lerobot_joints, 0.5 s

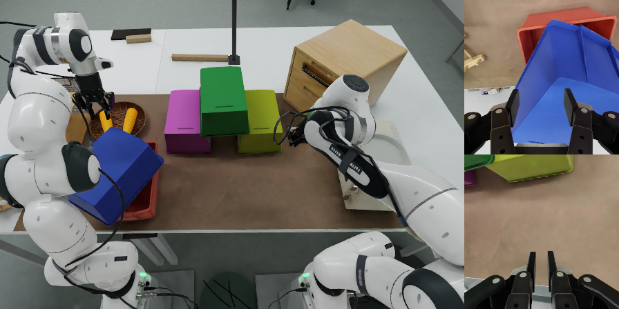R joints 18 -39 -5 -140 6 113 20, 387 -253 295, 16 26 -95, -6 -96 -27, 15. L joints 4 11 0 -81 1 69 11, 498 458 322, -36 -1 -93, -6 -100 3, 55. Camera -192 -17 1078, 56 -1 -83, -2 -100 0
{"right_j1.pos": 18.3, "right_j2.pos": -38.9, "right_j3.pos": -5.4, "right_j4.pos": -139.5, "right_j5.pos": 6.5, "right_j6.pos": 112.9, "right_j7.pos": 19.6, "right_grip.pos": 17, "left_j1.pos": 3.8, "left_j2.pos": 10.6, "left_j3.pos": 0.4, "left_j4.pos": -80.9, "left_j5.pos": 1.2, "left_j6.pos": 69.4, "left_j7.pos": 10.6, "left_grip.pos": 62}

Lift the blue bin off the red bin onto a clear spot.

{"right_j1.pos": 36.7, "right_j2.pos": -25.2, "right_j3.pos": -8.5, "right_j4.pos": -139.3, "right_j5.pos": 45.0, "right_j6.pos": 123.4, "right_j7.pos": 15.9, "right_grip.pos": 1, "left_j1.pos": 9.8, "left_j2.pos": 23.6, "left_j3.pos": 1.2, "left_j4.pos": -68.5, "left_j5.pos": -0.9, "left_j6.pos": 54.3, "left_j7.pos": 27.3, "left_grip.pos": 7}
